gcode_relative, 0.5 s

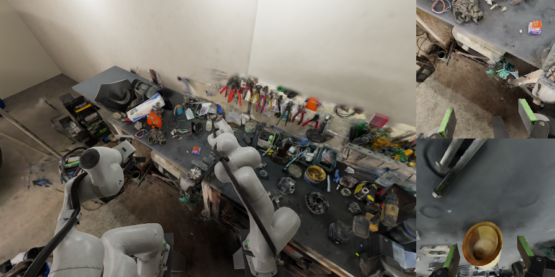R 622 -272 22, -27 -46 -85, 87 -50 0, 84. L 356 357 399, 50 0 -86, -1 -100 -1, 88. Camera -125 -31 1152, 63 -1 -78, -4 -100 -2

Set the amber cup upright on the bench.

T1 G91 G1 X0.3 Y0.5 Z-1.8 A-10.0 B5.7 C-0.2 S84.2
